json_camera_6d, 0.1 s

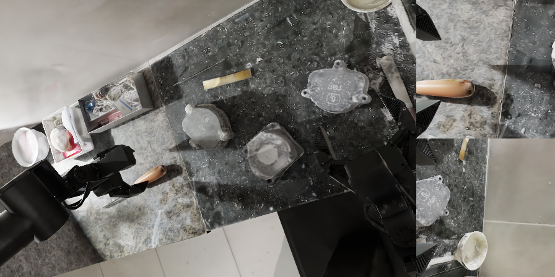R 238 -54 647, -13 -78 62, 78 -46 -42, 103. L -184 78 1003, 43 -7 90, 43 89 -14, 84. Camera 851, -46 7 -89
{"right": {"position": [0.238, -0.054, 0.647], "rotation": [-0.613, -0.429, -0.664, 0.780, -0.463, -0.421], "gripper": 0.103}, "left": {"position": [-0.184, 0.078, 1.003], "rotation": [0.791, -0.452, -0.413, 0.434, 0.889, -0.143], "gripper": 0.084}}

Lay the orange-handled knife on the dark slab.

{"right": {"position": [0.238, -0.054, 0.647], "rotation": [-0.613, -0.429, -0.664, 0.780, -0.463, -0.421], "gripper": 0.103}, "left": {"position": [-0.185, 0.115, 1.016], "rotation": [0.747, -0.512, -0.424, 0.485, 0.856, -0.179], "gripper": 0.085}}
